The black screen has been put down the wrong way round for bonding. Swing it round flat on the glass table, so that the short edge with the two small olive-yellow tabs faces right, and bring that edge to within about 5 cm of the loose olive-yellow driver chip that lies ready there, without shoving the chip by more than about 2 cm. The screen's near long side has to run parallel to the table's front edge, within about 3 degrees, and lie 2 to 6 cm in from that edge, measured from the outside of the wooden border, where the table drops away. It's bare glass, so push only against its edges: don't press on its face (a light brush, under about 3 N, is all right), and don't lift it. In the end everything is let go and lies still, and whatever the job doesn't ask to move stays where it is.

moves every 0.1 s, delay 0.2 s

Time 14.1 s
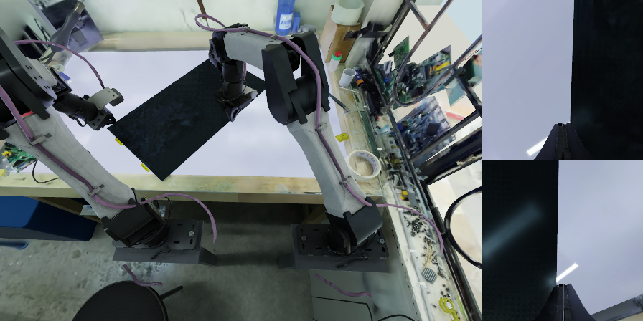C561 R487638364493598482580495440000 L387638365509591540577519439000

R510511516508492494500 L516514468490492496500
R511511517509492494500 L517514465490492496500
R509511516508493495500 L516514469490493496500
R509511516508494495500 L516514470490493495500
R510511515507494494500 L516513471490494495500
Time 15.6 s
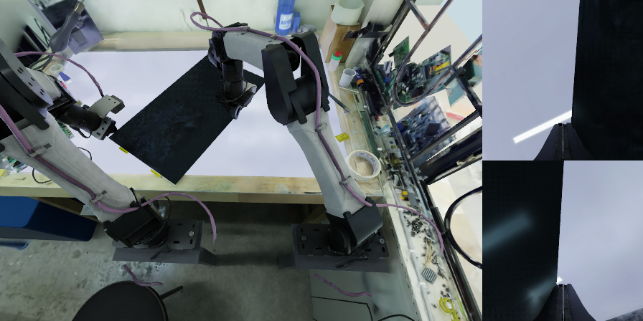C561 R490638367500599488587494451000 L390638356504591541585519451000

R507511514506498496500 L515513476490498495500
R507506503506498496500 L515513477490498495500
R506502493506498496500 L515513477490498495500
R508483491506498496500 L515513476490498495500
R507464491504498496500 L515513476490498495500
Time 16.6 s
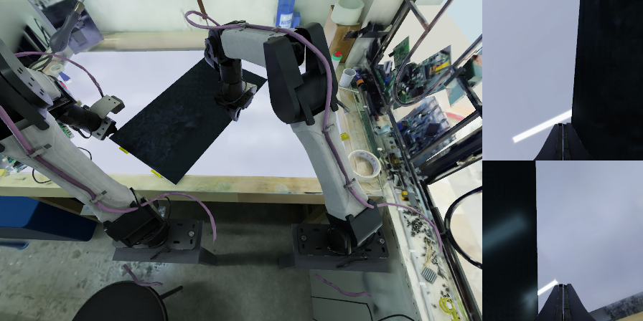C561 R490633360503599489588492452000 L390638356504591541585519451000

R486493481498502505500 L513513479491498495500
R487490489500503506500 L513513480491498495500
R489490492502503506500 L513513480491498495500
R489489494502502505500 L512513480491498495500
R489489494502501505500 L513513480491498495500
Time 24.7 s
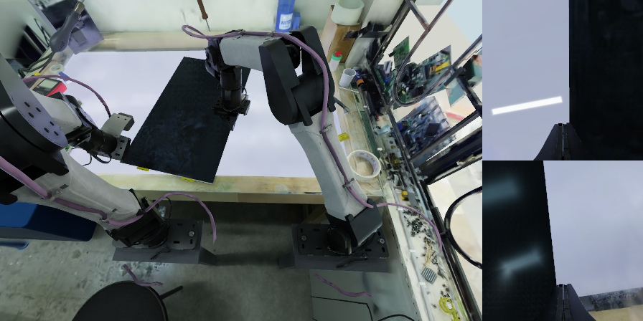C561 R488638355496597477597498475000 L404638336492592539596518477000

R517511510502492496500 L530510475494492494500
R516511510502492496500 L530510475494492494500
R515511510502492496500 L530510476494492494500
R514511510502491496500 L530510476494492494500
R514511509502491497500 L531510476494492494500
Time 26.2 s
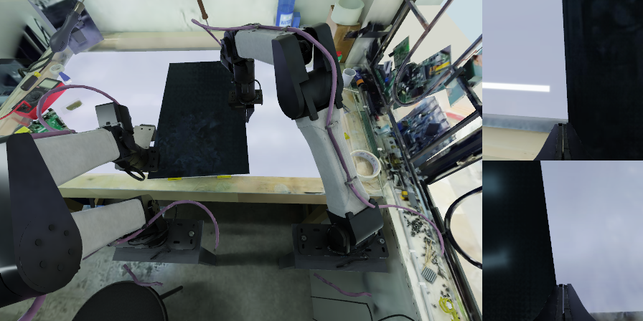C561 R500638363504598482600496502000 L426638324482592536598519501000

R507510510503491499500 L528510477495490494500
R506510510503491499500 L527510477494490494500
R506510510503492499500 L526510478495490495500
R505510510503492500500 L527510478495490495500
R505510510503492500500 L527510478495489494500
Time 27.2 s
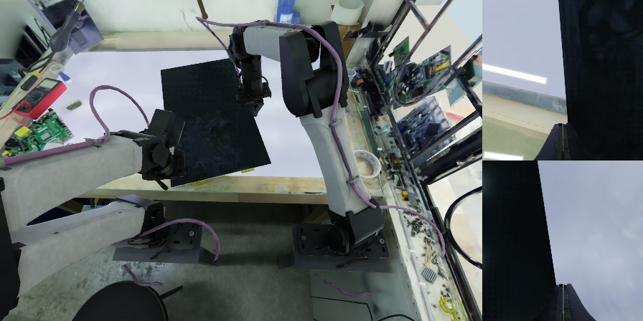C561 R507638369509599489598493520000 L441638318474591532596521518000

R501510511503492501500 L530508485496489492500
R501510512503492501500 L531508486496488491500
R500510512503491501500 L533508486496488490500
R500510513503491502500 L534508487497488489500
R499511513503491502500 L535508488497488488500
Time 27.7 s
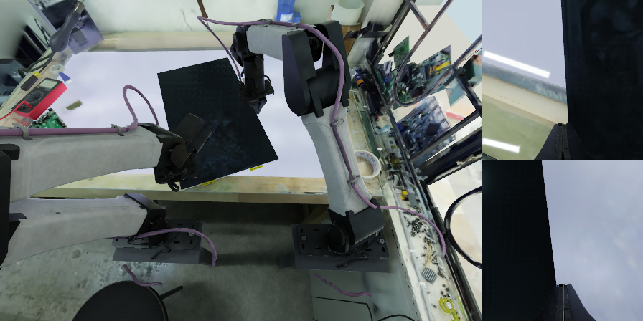C561 R509638373510599493595493529000 L448638316468590528593525527000

R499511514503491502500 L536509488496488487500
R499511514503491502500 L538509489496488487500
R499511514503491501500 L540509491496488486500
R498511514503491501500 L542509492497488486500
R498511514502491501500 L543509494498488485500
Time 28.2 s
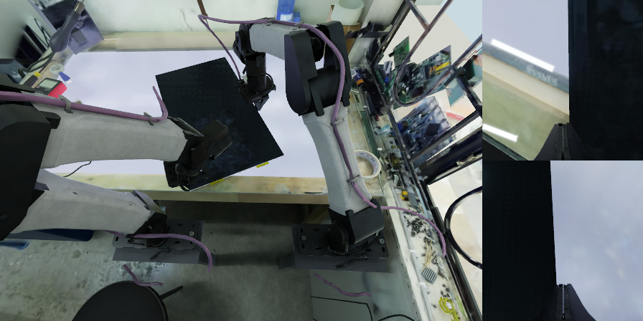C561 R510638376509600496592493539000 L453638313461589524589529536000

R497511513502491502500 L545509495499488485500
R497511512502490502500 L546509497499487484500
R497511511502490502500 L547509499500487484500
R497511508501493502500 L542509501500489484500
R496511507502493502500 L543509502501490483500
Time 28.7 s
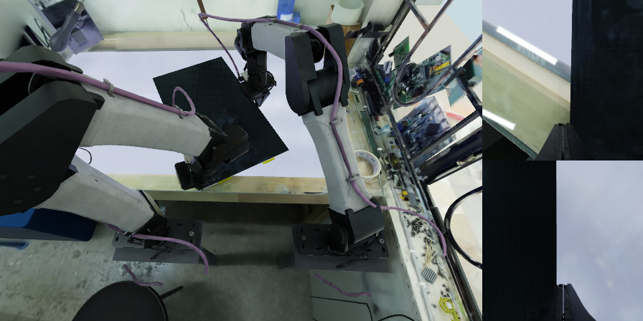C561 R510638381508600501587493548000 L459638311457589518584531545000

R495511506502494502500 L543509503501491483500
R495512507502494502500 L545509503501492483500
R495512505501495502500 L542509504502493483500
R495512504501495503500 L541509505502493483500
R495512503501495503500 L541509506503493483500
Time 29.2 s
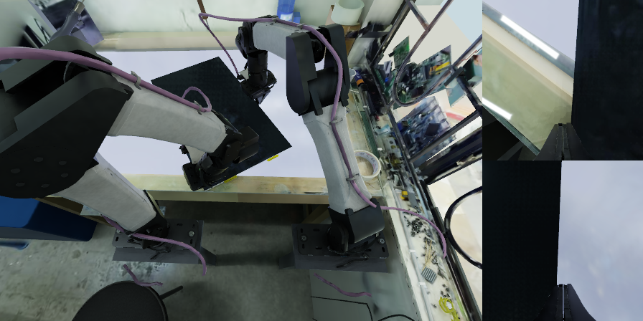C561 R510638384507600504583492554000 L463638310455588514580532551000

R495512504501495503500 L542509506503494484500
R495511504502495503500 L544509507503494483500
R494511503501496503500 L542509508503494483500
R495512502501497503500 L539509508503495483500
R495512501500498503500 L537509509504497483500
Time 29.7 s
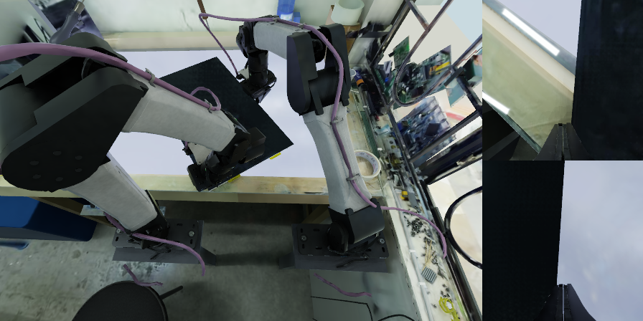C561 R510638385506600506580491559000 L466638309455588511577533555000

R495512500 L536509509504498484500
R495512500 L536509509504498484500
R495512500 L536509509504498484500
R495512499 L535509509504498484500
R495512499 L535509509504498484500
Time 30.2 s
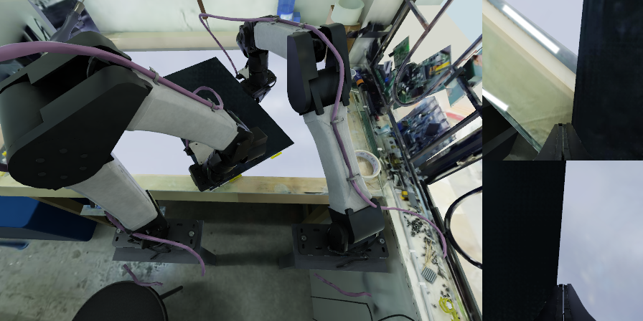C561 R510638386506600507579491560000 L467638309455589510576532557000

R495512499 L534509509504499484500
R500509500 L521505505504499484500
R505506500 L507501501504499484500
R510503500 L494498497504499484500
R514484497 L493481495502500487500
R518465493 L492464495501501494500
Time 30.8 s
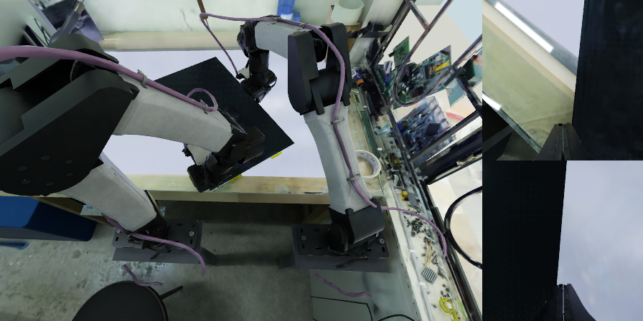C561 R510638386504600507579493561000 L467638309461591512577526559000

R517463488499508500500 L493465509502509498500
R512461484499514500500 L488473520502515501500
R506463481499518501500 L481482531503520504500
R505467479499522501500 L480483540505524505500
R503474482499517501500 L488485534506520503500
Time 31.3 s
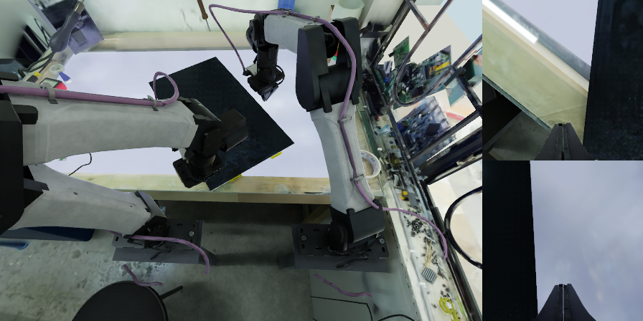C561 R516634384504600503583495556000 L463630310470595513581518556000

R504475483499517502500 L490484539508521502500
R504474483500518502500 L490483545509522502500
R504474483500517502500 L491482545510519501500
R504472483501517502500 L490481550511520502500
R504472482501518503500 L490480553512521502500
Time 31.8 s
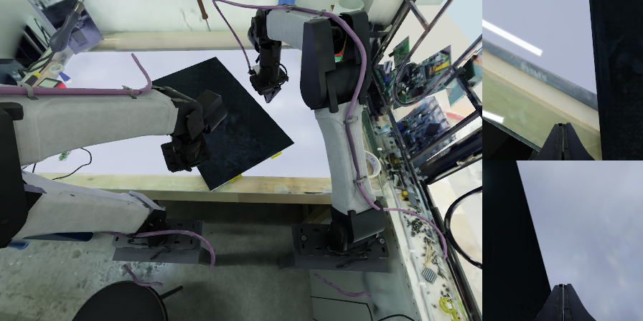C561 R518631378505600498592496539000 L455628319470594517589521540000

R504473482500518503500 L489480553512520502500
R504474482500518503500 L489480555511520502500
R505475481500518502500 L489481556511521502500
R505477479500518502500 L489482556510520502500
R505477479500518502500 L489483557510520501500
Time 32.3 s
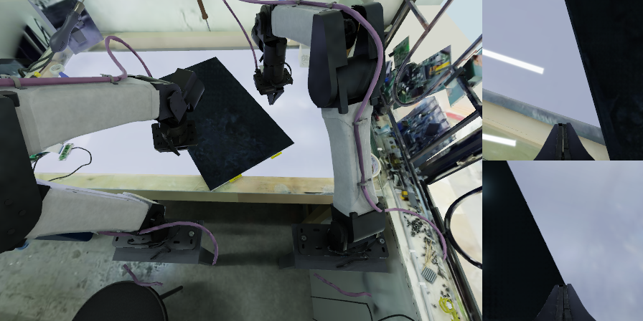C561 R520627372505600495598497522000 L449626332473593526595521524000

R505478479500518502500 L489482560511521501500
R505479480500518503500 L489482561511521501500
R505481479500518503500 L488483561512521501500
R505482480501518503500 L488483562512520502500
R504483480501518502500 L487483562513520502500
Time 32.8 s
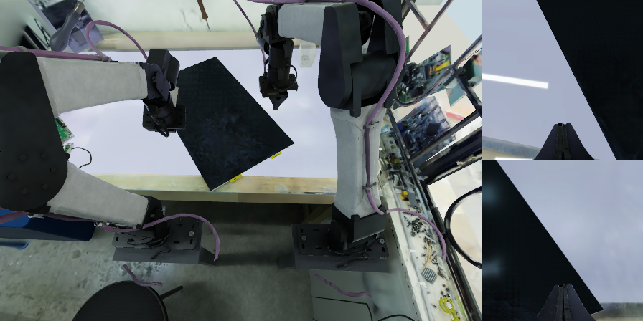C561 R522625364504599490600497503000 L441625348479592532598521506000

R502483488503514502500 L492482550512516502500
R502485488503514502500 L491482550512516502500
R503487487502515502500 L489483552512516502500
R504488482501517502500 L485485560512517502500
R502487488502513502500 L489485549512513502500
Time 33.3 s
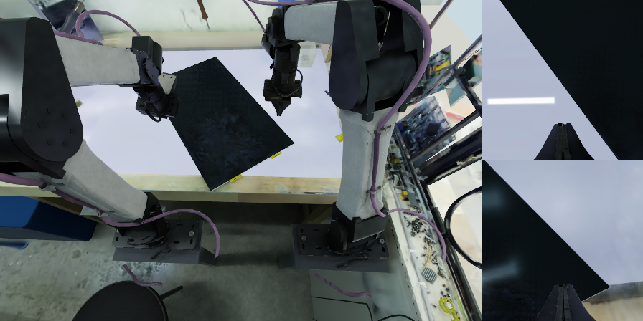C561 R524625357502599486599496487000 L436625362485591538597521489000

R502488488503514502500 L490485549512514502500
R503489487503515503500 L489485551512515502500
R505491483501516502500 L484486559512516502500
R505492483501517502500 L481487560513517502500
R503493484502518502500 L483488559513519503500
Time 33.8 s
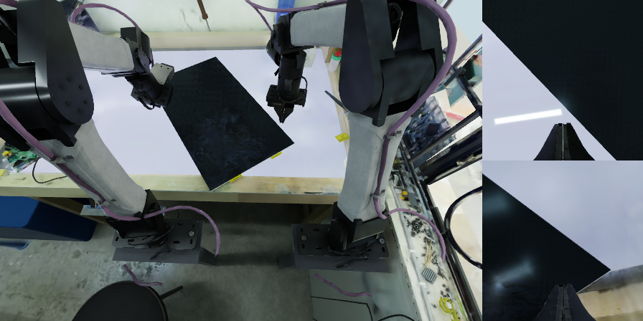C561 R527626351500599484596496472000 L430626375491590542595521476000

R503495483502518502500 L484488557513519503500
R503495484502518502500 L485489558513519503500
R504496485502519502500 L484490557512520503500
R503496486501518502500 L486490553512518503500
R503498486501519502500 L485491551511519503500
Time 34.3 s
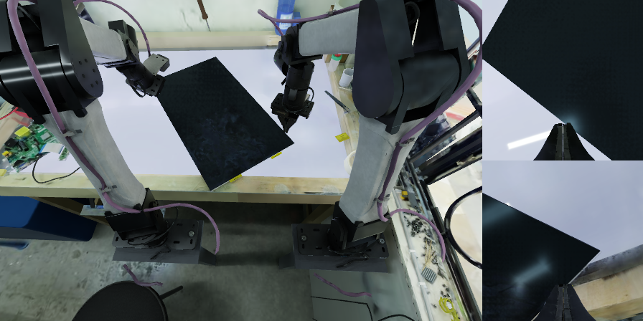C561 R529628344496598481589494455000 L422629392498588547589523461000

R503499485501520502500 L486494549510520503500
R502498487501517502500 L489493544510518502500
R502496489502517502500 L490494539509518502500
R501496492502516502500 L492494534508517502500
R501496490502516502500 L493492534508517502500
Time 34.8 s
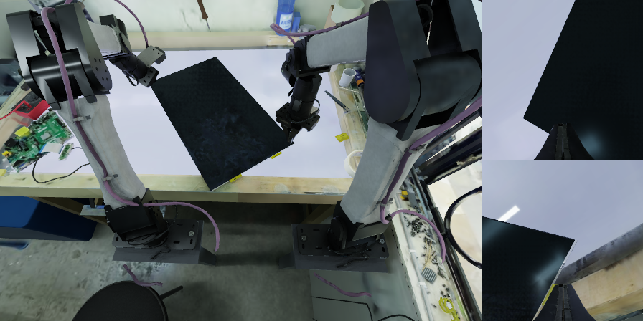C561 R531631338493597478580492440000 L415631408506585552581527448000

R501495492502513502500 L495492527508514502500
R500494494502512501500 L497493522507513501500
R500494496502511501500 L498492520507511501500
R500494495501510501500 L498491521507510501500
R500494495501510501500 L498491519507509501500
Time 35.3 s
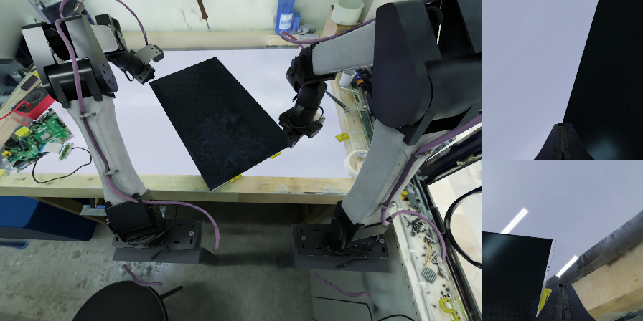C561 R532633334489597479569492428000 L411634417514583553571529436000

R500493495501509501500 L498491518506509501500
R500493495502509501500 L498491518506509501500
R500493494502508501500 L497492517506508501500
R500492495502507501500 L499492514506507501500
R500491497502505501500 L500492511506505500500
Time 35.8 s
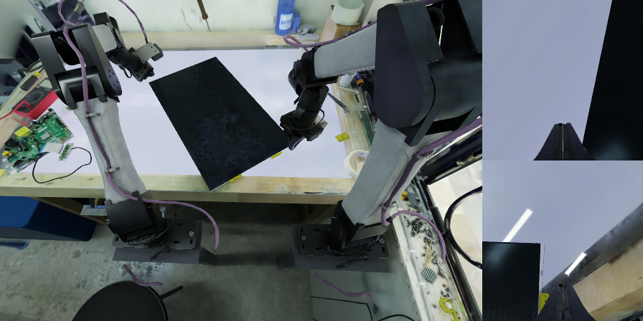C561 R533634333487597478563491423000 L410634421518583553565531431000

R500491498502504501500 L501490511506504500500
R500491498502503501500 L501489512506503500500
R499491498502503501500 L500489512506503501500
R499491498502503501500 L500489512506502501500
R499491498502503501500 L500489511506502501500
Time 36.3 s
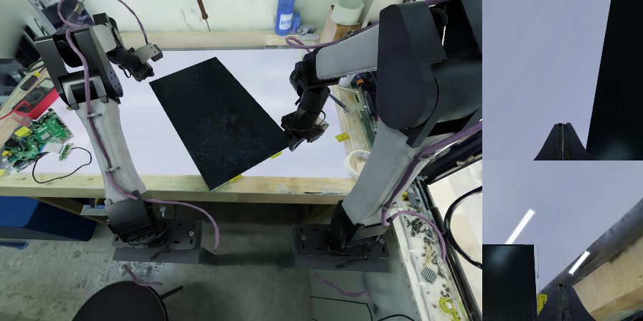C561 R533635332486597479561491421000 L410635421520583553563531428000

R499491498502503501500 L500489511506502501500
R499491498502503501500 L500489512506502501500
R500493498 L500489512506502501500
R500495497 L500489512507502501500
R500495497 L500489512507502501500
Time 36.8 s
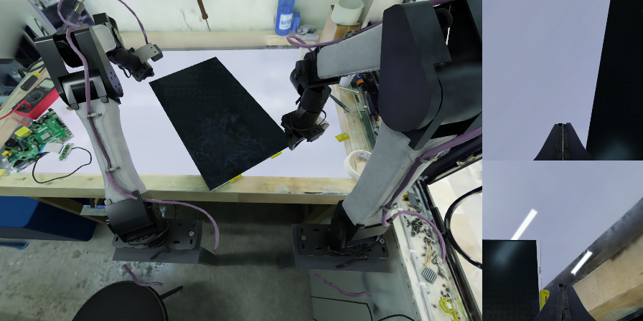C561 R532634333485597480560493420000 L410635421520583552563530428000

R500495497 L500490512507502501500
R500495497 L500490512507502501500
R500495497 L500490512507502501500
R500495497 L500489512507502501500
R500495497 L500490512507502501500
R500496498 L500491510506502500500
R500497499 L500491509505502500500
L500491509505502500500
L500492509505501501500
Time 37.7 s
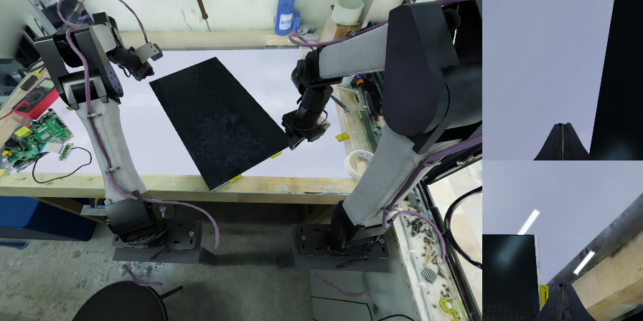C561 R532632332485597481559494419000 L410634422520582553562532428000

L500492509505501501500
L499492509505501501500
L500492508505501501500
L500492508504501501500
L500492508504501501500
R499508500 L501500506503501501500
R498516502 L502508505
R498520502 L502513505
R498523503 L502515505
R499519504 L500514503503501501500
R500515505 L498514501504501501500
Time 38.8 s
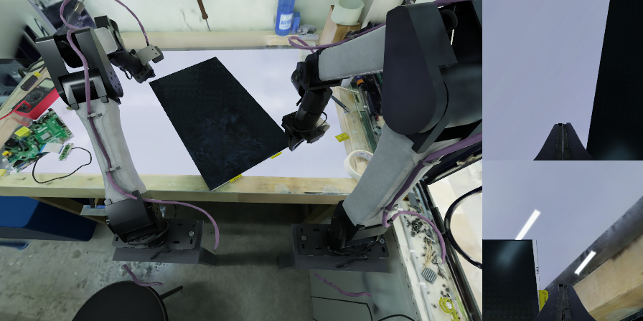C561 R532635332485597481558494419000 L410637421520582553562531428000

R501511505 L498517496
R501510504 L498520491
R501510503 L498523488497500502500
R501509503 L497525487495500502500
R501509504 L497527485494499502500
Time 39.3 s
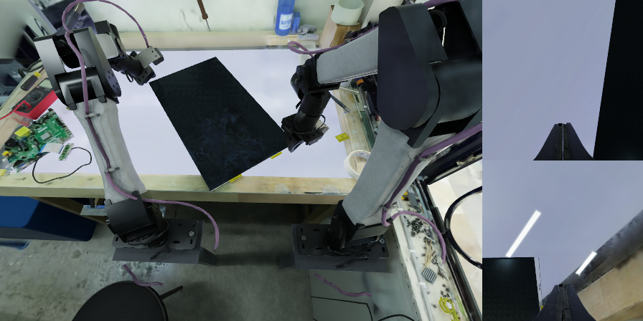C561 R533637333484597482558494419000 L410638423522578559561536430000

R501509504 L497530483493499502500
R501509504 L496532481493499501500
R501508505 L496532482492498501500
R501508505 L496531482491498501500
R501508505 L496531482490497502500
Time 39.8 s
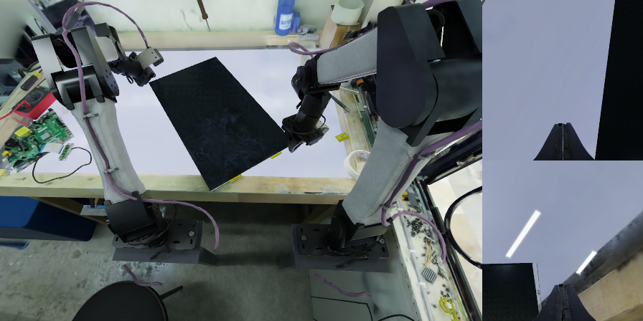C561 R533638333484597481557494418000 L410638423523575562560540430000

R501508505 L496532482489497502500
R501508505 L496532482489497502500
R500508505 L496532481489497502500
R500508504 L496532481489497502500
R500508504 L496532481489497502500
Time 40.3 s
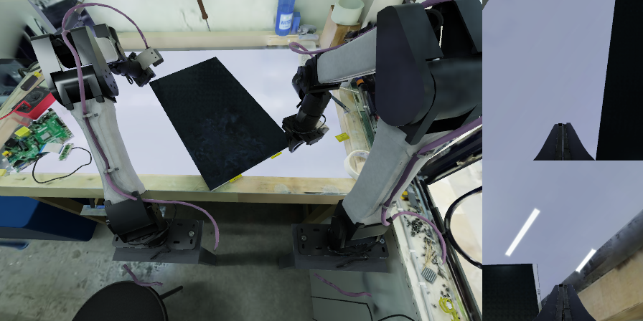C561 R533638333483597480557493418000 L410638423523574563560540431000

R500508504 L497532482489497502500
R497507508 L501530476485497503500
R495507512 L505528470480497504500
R492507517 L509527464476497506500
R491507520 L511525457473497506500
R492507518503498499500 L510525457474497505500
R493507514503498499500 L509524459476498503500
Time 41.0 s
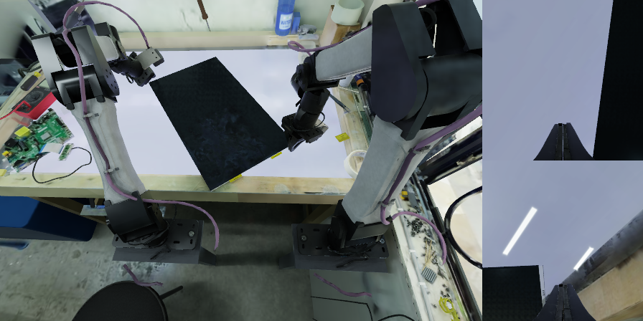C561 R533638334484596478557491419000 L410638422520577560559539430000

R496507512503497499500 L505524463478497502500
R497507514503496499500 L502523464480496501500
R499507519504494499500 L498522462479494501500
R500507524504491499500 L495522459478492500500
R502507529506490500500 L492521456476490500500
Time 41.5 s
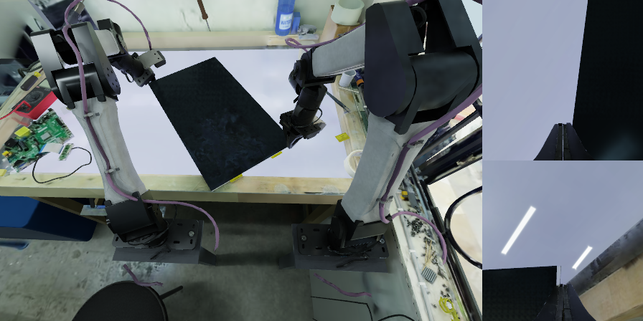C561 R532637337484596476558489419000 L410638418515584552559535427000

R503507531507489500500 L493520454475489500500
R503508531507489500500 L492520452475488500500
R503508531507488500500 L492519452475488500500
R504508529507488500500 L493519450477488499500
R504508528507489500500 L493518448479488499500
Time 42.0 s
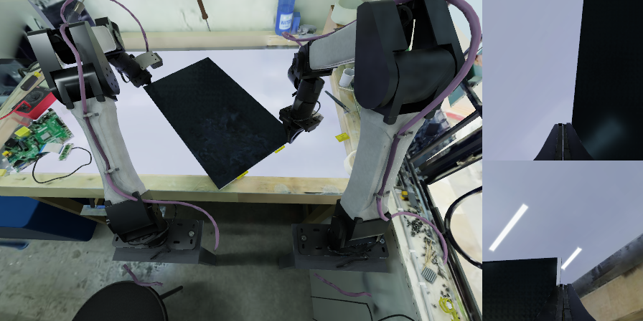C561 R533637342486595473566488426000 L406638413508589544564529429000

R505508527506489500500 L494519446481488498500
R505508526506489500500 L494518446483488498500
R506508524506489500500 L496518449486488497500
R506508522505489499500 L498518451488489497500
R507508521505489499500 L500518453489489497500
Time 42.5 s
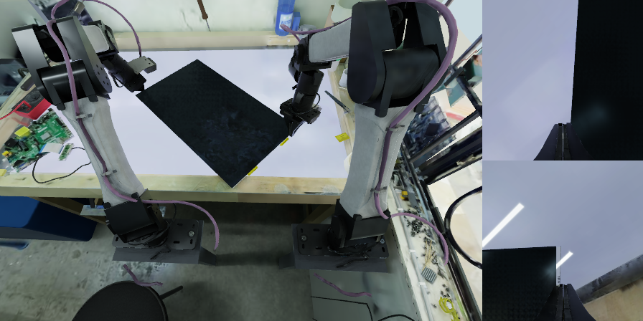C561 R535637348488596474574491433000 L402638403503593536572523435000

R508508520505489499500 L501517454489490497500
R508508518505490499500 L503517455489490497500
R509509518505490498500 L504517454490490497500
R510509516505490498500 L505517454490490497500
R510509516504490497500 L506517454490490496500
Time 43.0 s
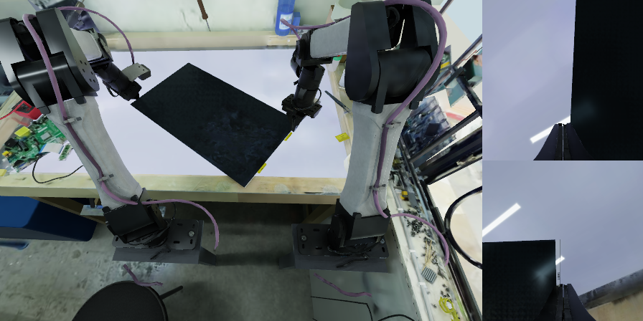C561 R537638353490596475581493441000 L400638393500593536579522443000

R511509515504491497500 L508516455490491496500
R512509515504491497500 L509516454490491496500
R513509513504491497500 L511516453490491496500
R514509513504491497500 L512516454490491496500
R514508512504491497500 L513515454490491496500
